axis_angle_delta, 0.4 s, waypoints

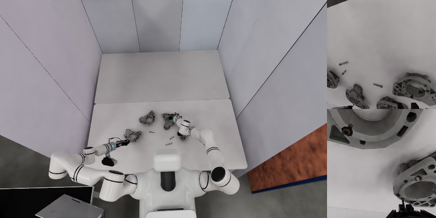R 563 -62 62, 64 19 -74, -29 96 0, 6. L 326 270 143, 47 -48 -74, 26 88 -40, 19. Camera -110 17 1386, 48 -1 -88, -3 -100 -1

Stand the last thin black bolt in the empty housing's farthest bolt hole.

right position: 0.0 0.0 -0.6; gripper: 0.0
left position: 0.0 0.0 0.0; gripper: 2.0
